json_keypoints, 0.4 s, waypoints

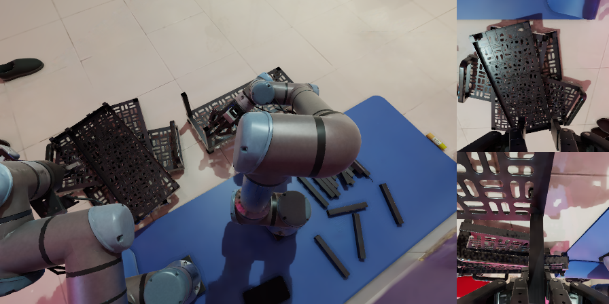R 419 -134 158, -1 87 -50, -100 -1 1, 21. L 377 290 421, 45 2 -89, 1 100 3, 36. Camera -2 24 1003, 34 -20 -92, -51 -86 0
{"right": {"points": [420.2, -238.2, 218.1, 439.3, -134.1, 157.9, 397.8, -134.5, 158.3]}, "left": {"points": [323.0, 287.7, 528.4, 377.8, 318.1, 422.2, 377.1, 262.0, 420.6]}}

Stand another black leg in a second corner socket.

{"right": {"points": [419.6, -237.9, 217.5, 450.8, -133.7, 157.2, 385.2, -134.4, 157.7]}, "left": {"points": [323.0, 287.7, 528.4, 377.8, 318.3, 422.3, 377.1, 261.8, 420.7]}}
